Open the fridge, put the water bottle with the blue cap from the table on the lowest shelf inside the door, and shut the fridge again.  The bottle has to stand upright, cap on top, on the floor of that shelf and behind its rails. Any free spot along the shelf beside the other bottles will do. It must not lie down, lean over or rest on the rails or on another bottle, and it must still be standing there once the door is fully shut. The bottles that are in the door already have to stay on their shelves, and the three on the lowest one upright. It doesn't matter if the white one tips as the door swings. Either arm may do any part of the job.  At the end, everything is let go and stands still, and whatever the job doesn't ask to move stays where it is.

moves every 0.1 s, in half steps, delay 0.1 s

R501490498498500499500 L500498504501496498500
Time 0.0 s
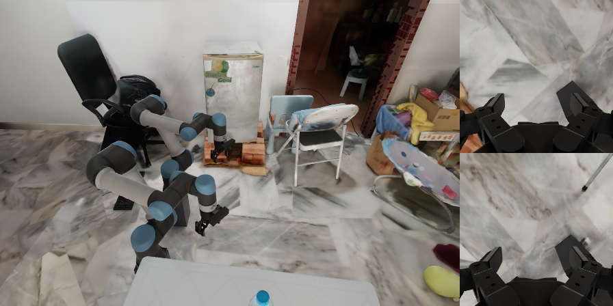C539 R477746418502600500430501428085 L485748543501600502430502428085

R500480496496500495500 L500496507502494494500
R503452488492500490500 L502492520503484488500
R505428482488498485500 L502488530505474482500
R508388472479498477500 L502482546507462471500
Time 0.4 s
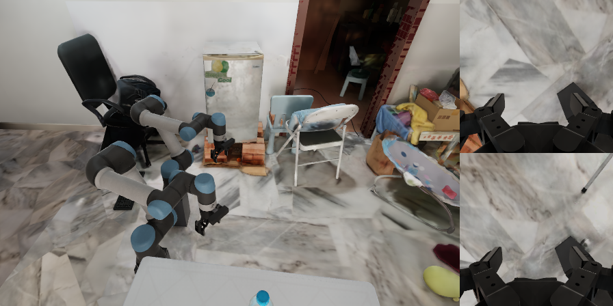C539 R478744417504600498430501428085 L486747544504600502433504426085

R509356463473498471500 L502478560509450463500
R511328457468498465500 L502472572512440455500
R512308451464498463500 L501468581513434449500
R513298442462498459500 L502466587514430447500
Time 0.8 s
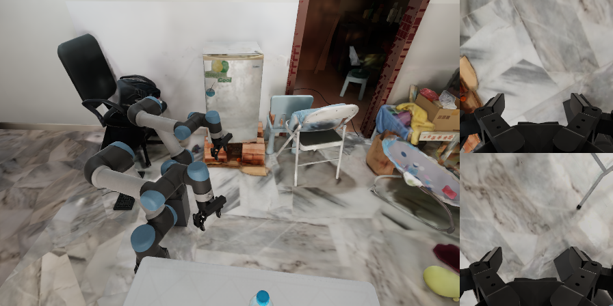C539 R479728413515598488431502428085 L486744551517598508449515415085

R515294436460498458500 L501466588514428445500
R518296419458498457500 L503464589514426445500
R522302405460498455500 L503464589514426445500
R528314385460498455500 L502464591515426443500
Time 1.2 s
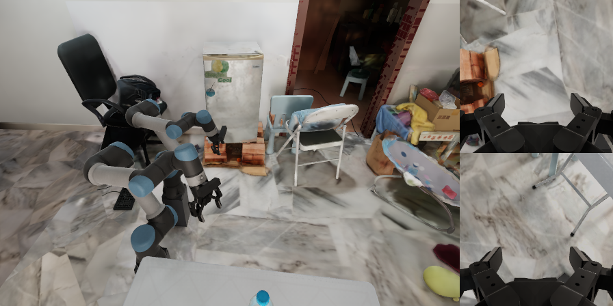C539 R482704405532591473432502427085 L486740561534592521482529406085

R531326368460498455500 L502464591515426443500
R536344350458498457500 L502464591515426443500
R537358337460498458500 L500462590515426443500
R541378323461498461500 L500462590515426443500
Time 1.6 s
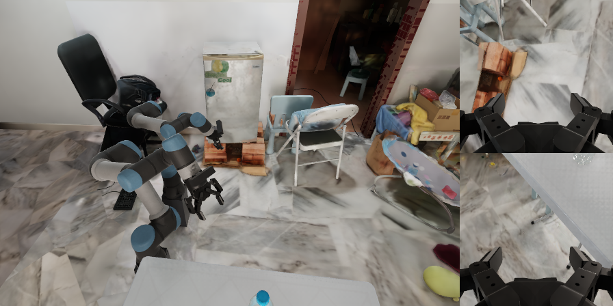C539 R485685392546580461433502426085 L487736571544582537514534407085

R543392312462498462500 L500462590515428443500
R546404304464498463500 L500462590515428443500
R546412300464498463500 L500462590515428443500
R547418302466498464500 L498462589515428443500
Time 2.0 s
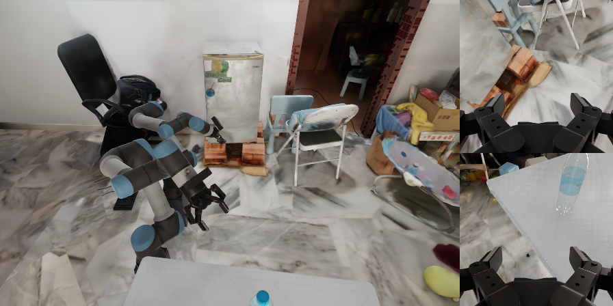C539 R491669368560561449434502425085 L487730583547566558554531422085

R545422306466498467500 L498462589515428443500
R541432327470498469500 L499462587515428446500
R535442347474498474500 L499462584515430446500
R527456382480498480500 L500466575514438452500
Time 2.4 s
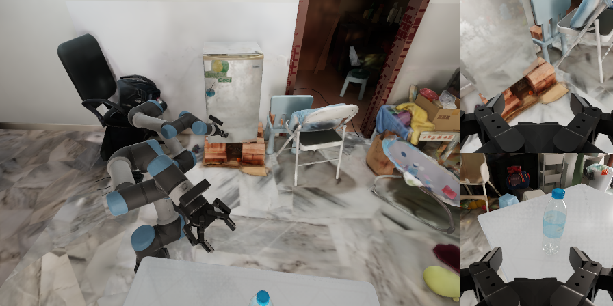C539 R497659345568544442435501424085 L487726594540552575581518444085

R519468410485498486500 L498470567512446458500
R512482444491500492500 L498476551509458468500
R507490467496500495500 L499482539508468477500
R503496481 L498490525505480484500
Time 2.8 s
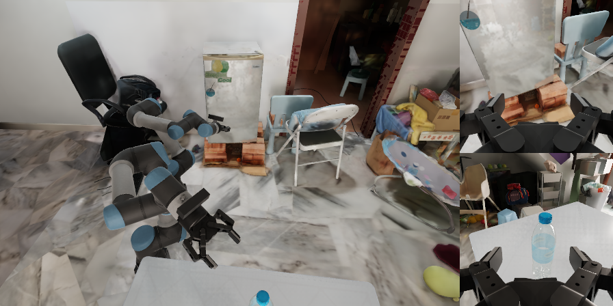C539 R500654334571535439435500424085 L486722602529542586594504466085

R502500489 L499494516503488492500
R502502494 L499498509502494497500
R500502496 L500498504
hold
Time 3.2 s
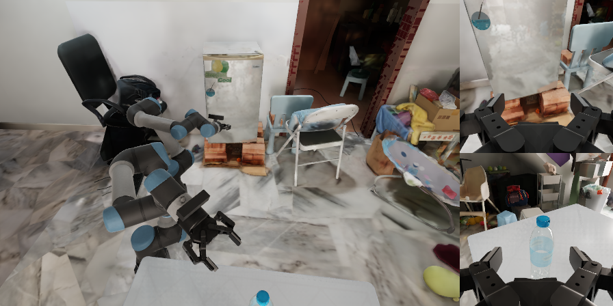C539 R500654332571534439435500424085 L486721604526539588596500472085

hold
hold
hold
hold
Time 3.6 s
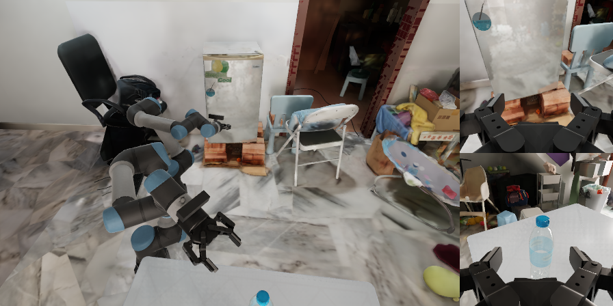C539 R500654332571534439435500424085 L486721604525539588596500472085

hold
R506502494 L497500508
R511502486 L498500515500502500500
R528506468 L493496533500506500500
R544508450498502499500 L487496551500508500500
R560510431498502499494 L482492569498512499500
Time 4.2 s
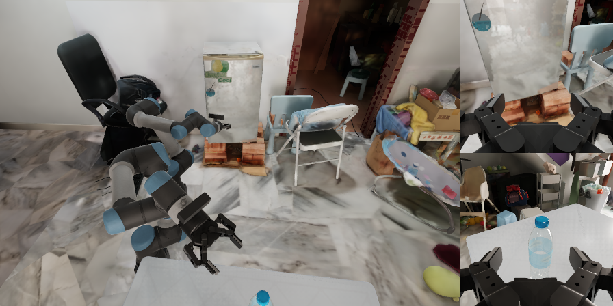C539 R501654330571535439435500424085 L486721606526539588596501472085

R571512417498504499494 L478492583498512499500
R574516417500504500490 L477490589500514500500
R572518423500502500490 L475488593500514500500
R570522431500502500491 L473488594500514500500
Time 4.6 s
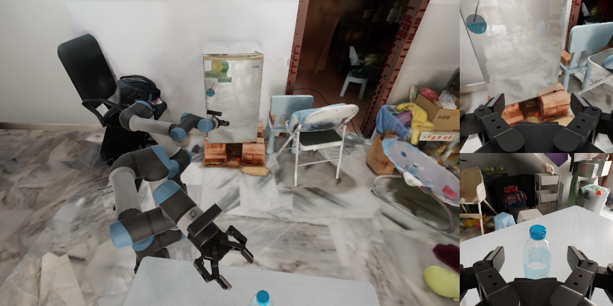C539 R508656322571534438434500425080 L485720614530540587595500468085

R567524438500500500492 L472486596500516500500
R557522451500500500493 L469486606501516498500
R546520461500500500493 L468486615501518498500
R533514474499500502477 L461484641503524499500
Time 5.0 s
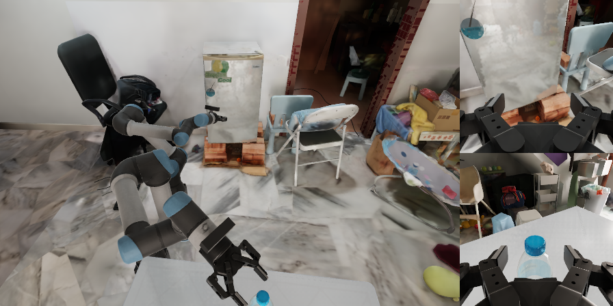C539 R516659313570534438434500425071 L482718627535541584592500461085

R521508485499500502478 L453480664504528498500
R511504493499500502460 L442478686508534495500
R507502497500500500460 L433474699511538493500
R504502500500500500460 L422472706515542488500
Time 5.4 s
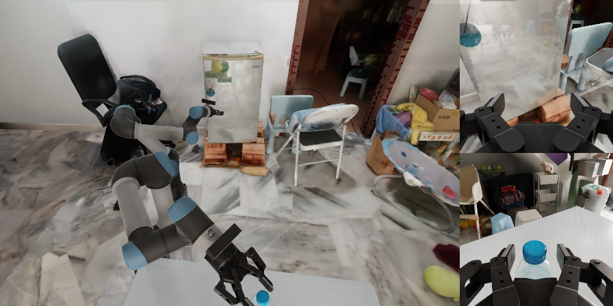C539 R519660310570535438433500425054 L478717642542542580589499454085

R504500500500500500460 L412472707519542486500
R503500502500500500466 L400476707522544481500
R502500501500500500472 L391478703524546480500
R502490501500500500472 L380484697528546475500
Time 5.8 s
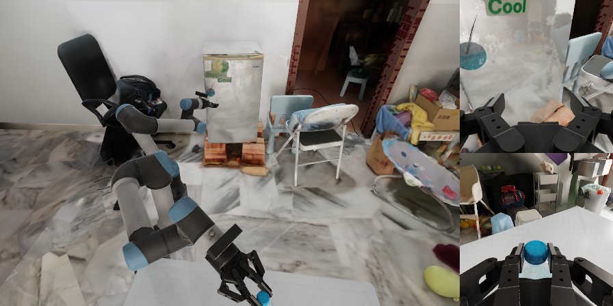C539 R520660310570535438433500425028 L468714670559534573578497438085

R500480500500500500472 L374488692530548472500
R500456500 L369490685531548470500
R500436500 L369494677531548470500
R500434500 L379498658527544472500
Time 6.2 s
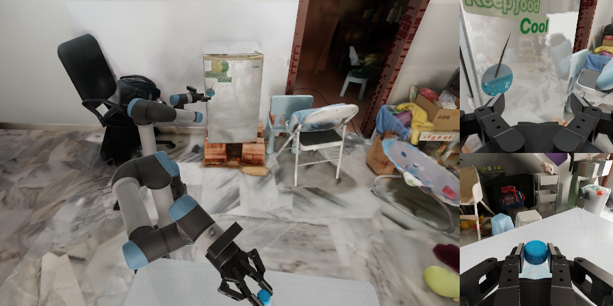C539 R520657310570534438433500425028 L454712695576519563564496424085

R497438501 L392500637525538476500
R497456501 L415504605519530481500
R497472501 L436504575516522486500
R498486499 L458504547510516492500
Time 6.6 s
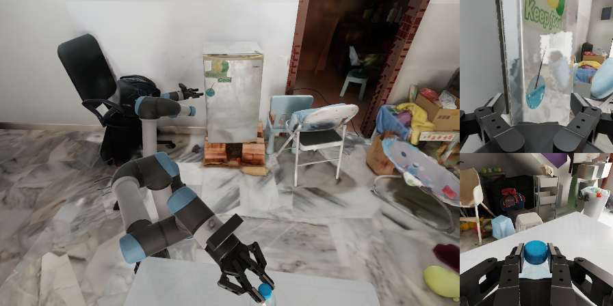C539 R520650310570534437433500425028 L441711712586504551551498414085

R498494499 L477504526505510496500
L490502512504506498500
L495502504
hold
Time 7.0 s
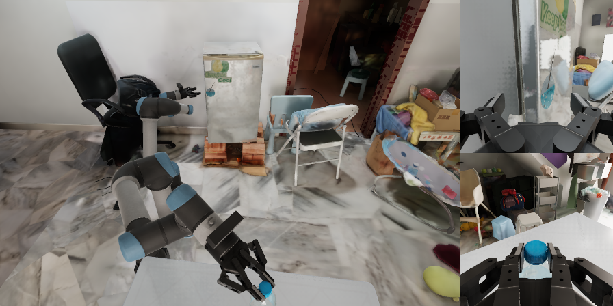C539 R520648310570534438434500425028 L437712717588500547547500412085

hold
hold
hold
hold
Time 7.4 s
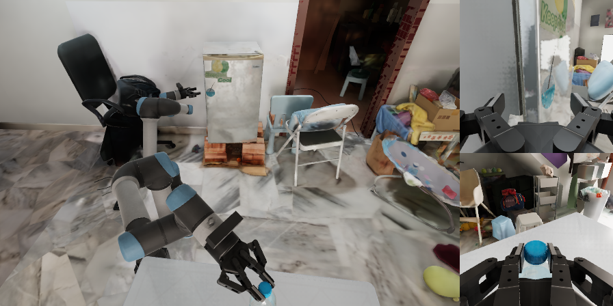C539 R520648310570535438433500425028 L437712717589500546546500411085

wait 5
L512500503
L523500505
L550500510
L575500517
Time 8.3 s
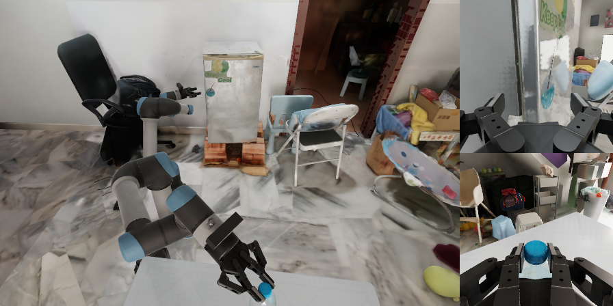C539 R520649310570535438433500425028 L438712717589500546546500411085

L583500519
L585500518500498500500
L576500518
L566500516
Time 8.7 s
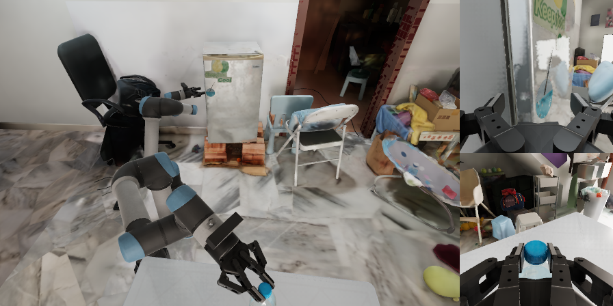C539 R520649310570535438433500425028 L447712719589500546546500411085

L555500514
L546500513
L534500510
L522500507
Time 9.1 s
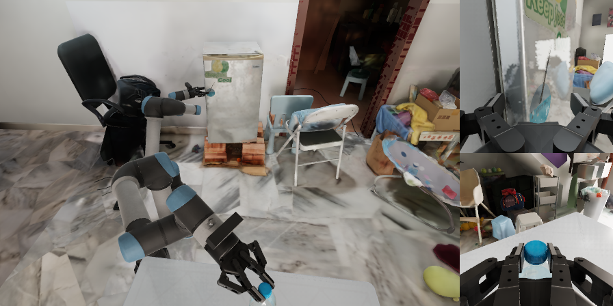C539 R520649310570535438433500425028 L454712721588500547547500412085

L514500504
L511500502
L506500502
hold
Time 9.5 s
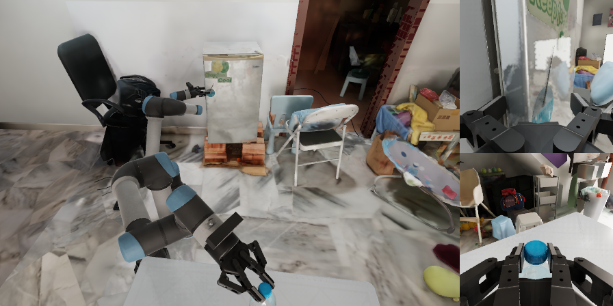C539 R520649310570535438433500425028 L456712721588500547547500412085

hold
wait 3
R501498506 L497500493
R500500512500498500490 L499500487
R499500523500494500490 L498498470500498500500
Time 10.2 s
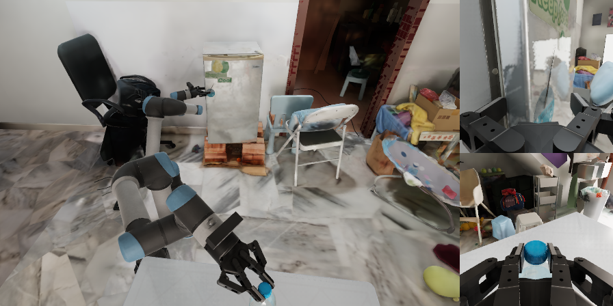C539 R520649310570535438433500425028 L457712721588500547547500412085

R501502536500492500490 L497496456
R501504555500488500490 L499494431500494500500
R501506569500484500490 L502494411500494500500
R500508590500480500490 L509492385500492500500
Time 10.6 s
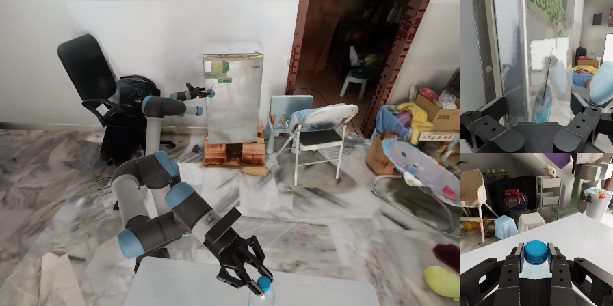C539 R519648314572534439436500424028 L456712717588500548548500412085

R501508607500476500490 L513492367500490500500
R499510625500472500490 L524492350500488500500
R499510637500470500490 L532492341500488500500
R499510644502468501490 L542492337500488500500
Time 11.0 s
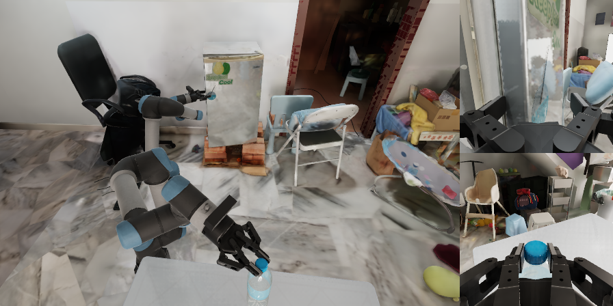C539 R519648324576534445442500419028 L458712705586500551551500414085

R499510648502468501490 L549490337500488500500
R499510651502468501490 L558490338501488498500
R498510653502466501490 L563490341503486499500
R498510653500466500490 L571490343503486499500
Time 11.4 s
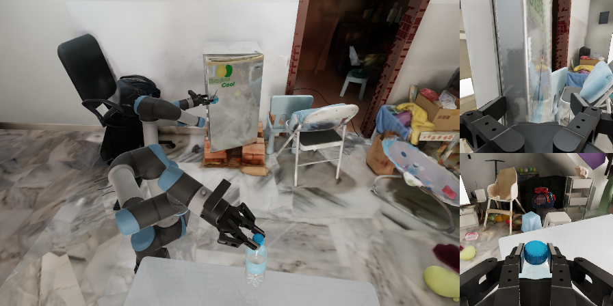C539 R519649344583534457454500411028 L465711683583501555555499417085

R498510653500466500490 L576492347503486499500
R498510653500466500490 L582492351501486498500
R498512653500466500490 L586492356501488498500
R498512653502466501490 L592492362500488500500
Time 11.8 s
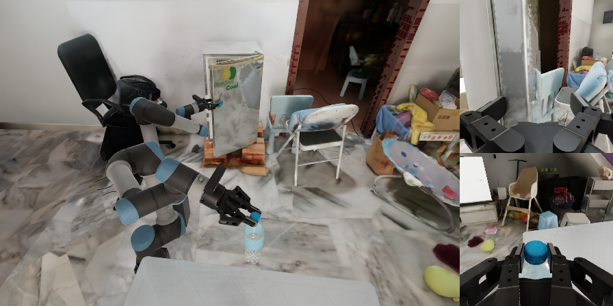C539 R519649360588534467465500406028 L473711667580500560560500420085

R498514653502466501490 L597492365500488500500
R498516653502466501490 L605494372500486500500
R499518651502466501490 L609494377500486500500
R499522651500466500490 L616494384501486498500
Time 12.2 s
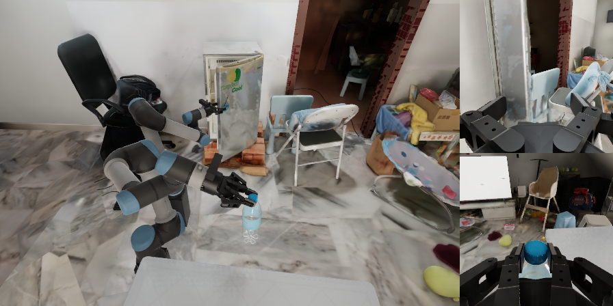C539 R518650380592534481480500402028 L487710649577501564564500423085

R499526651500466500490 L620494389501486498500
R502530650500464500490 L627494396501486498500
R502534650502464501490 L631496401501488498500
R502538650502464501490 L638496410500488500500
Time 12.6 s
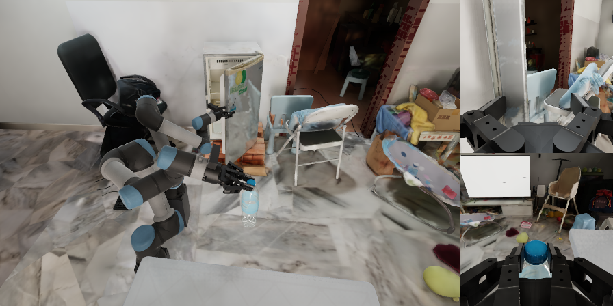C539 R518652398594534494494500400028 L503710636573500568568500427085

R501542648502464501490 L642496414500488500500
R501548648502464501490 L646496422500486500500
R502550646500462500490 L649496429500486500500
R503554644500462500490 L654496436499486497500
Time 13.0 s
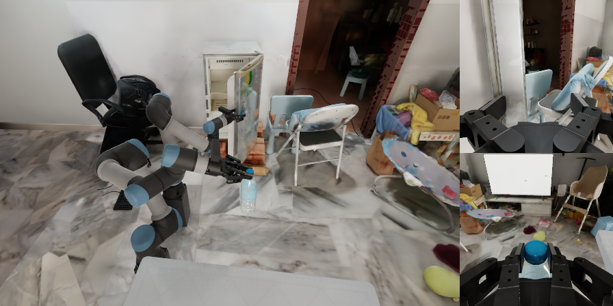C539 R518656416594534509509500400028 L520709625570500572572501430085

R505558642500462500490 L656496445499486497500
R505562642500462500490 L658498456499486497500
R504566640500462500490 L657498465500488500500
R504568640500462500490 L648500475500488500500
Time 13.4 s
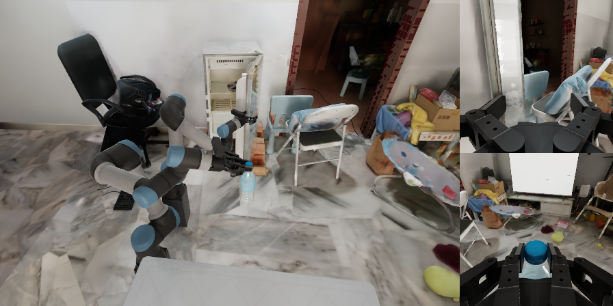C539 R518662434591534523524500403028 L539709618566500575575500434085

R505572638500462500490 L637500485500490500500
R508574637501462503490 L617500491500490500500
R508574637501460503490 L599500496500492500500
R508574637501460503490 L574500499500494500500
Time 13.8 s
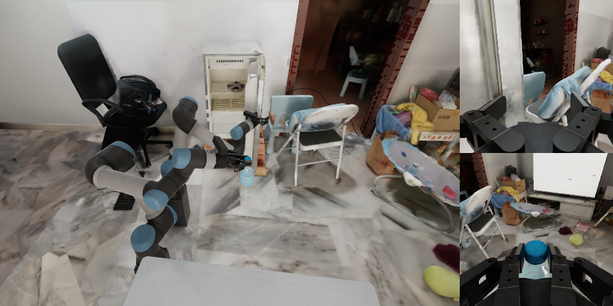C539 R519670450587534537539499408028 L556709616563500578578500437085

R508574637502460501490 L553500503
R506576636500462500490 L528500494
R506576636500462500490 L509500486
R506576636500462500490 L486500465
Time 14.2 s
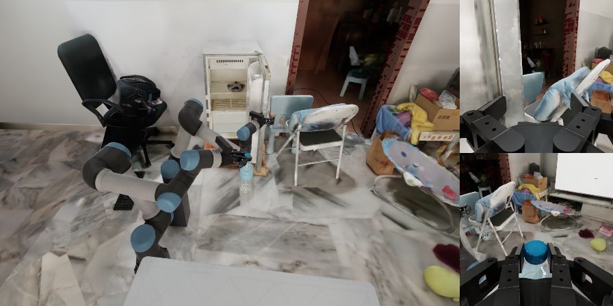C539 R519677464580534549552500415028 L564709615561500579579500439085

R506576636499462502490 L469500447
R505576638501462503490 L441510451494502506500
R505576638501462503490 L418516462490506508500
R505576638501462503490 L381532482483514515500
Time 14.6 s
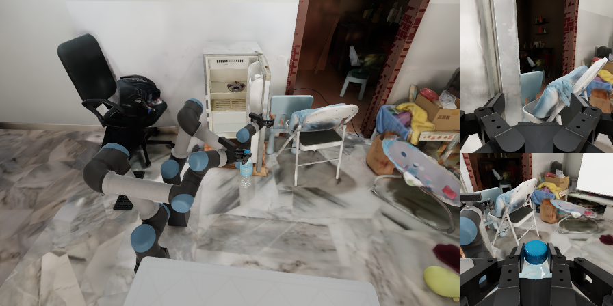C539 R520686483571534562566499425028 L561710610561501579579501438085

R505576638502460501490 L352544499477520521500
R505576638500460500490 L327556509472524525500
R505576638500460500490 L308564516469526530500
R505572634500462500490 L301570519466528531500
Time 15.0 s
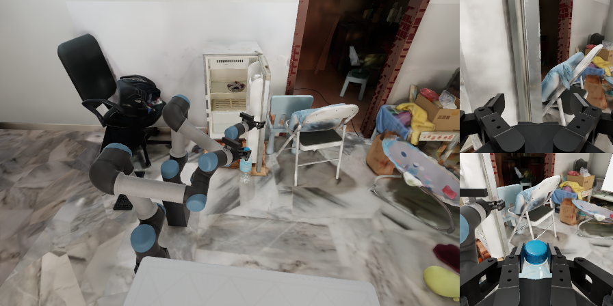C539 R521694499560534573577500437028 L546714608567513573574502432085

R503570630500464500490 L300572520468528532500
R503562618500468500490 L320566519470524528500
R503558608500470500490 L338560516475522524500
R503548589500476500490 L374546512479516518500
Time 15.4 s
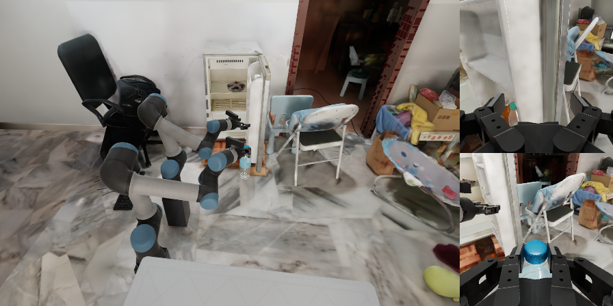C539 R521702514548534581586500449028 L523722610572531562565502424085

R502540575500478500490 L404534510484512514500
R501532558499484502490 L436522507490506508500
R503524544499488502490 L462514504494504506500
R502518530499492502490 L479508503
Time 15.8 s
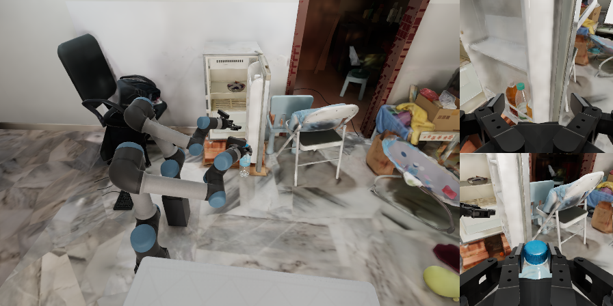C539 R521707524541534585590499457028 L511726611573540555560501420085

R503514518 L486504503
R501510510 L491502504
R501508506 L493500503
R500506504 L495500504
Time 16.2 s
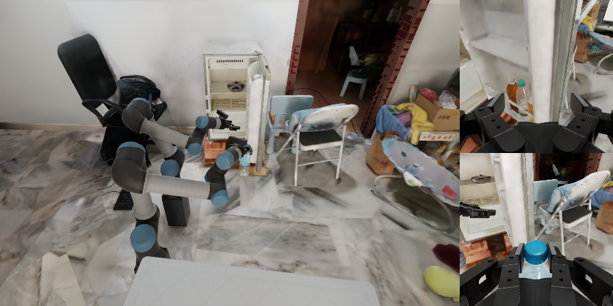C539 R521708526539534585591500459028 L510727611573541555560500420085

R501506503 L496500502
R501504503
hold
hold
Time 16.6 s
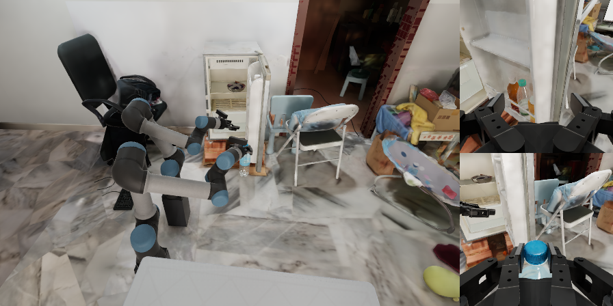C539 R521709527538535586591500459028 L509727612573541555560500420085

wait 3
L501496491500504500500
L501494484500508500500
L498490458500522500500
L496486439500536500500
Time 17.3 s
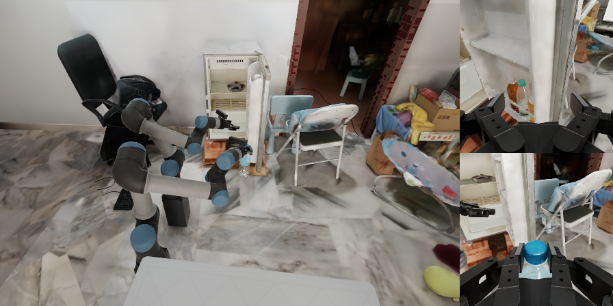C539 R521709527538535586591500459028 L509727611574541554559500419085

L492478405501554503500
L490472378501570503500
L487466357500582504500
L485462341500592504500
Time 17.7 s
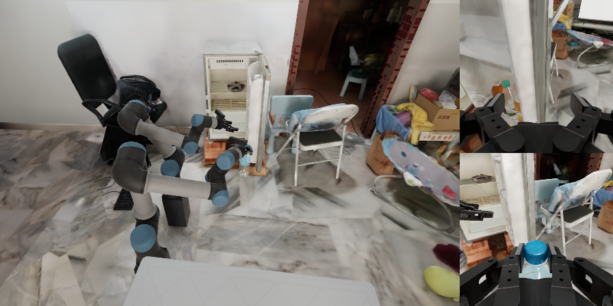C539 R521709527538535586591500459028 L508724601583542538542501409085

L481460332501596506500
L480456329500598504500
L477454327500598504500
L477452327500598504500
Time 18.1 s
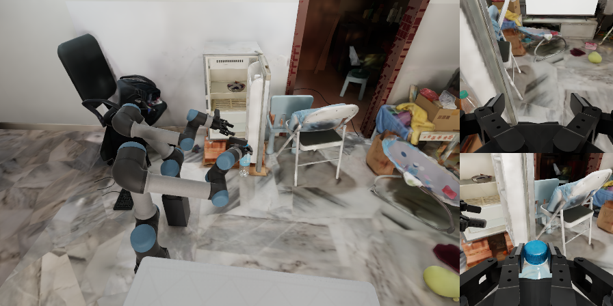C539 R521709527538535586591500459028 L507720582590544504504501400085

L476452329500598504500
L476452329501600503500
L492466322500594504500
L509480317498590503500
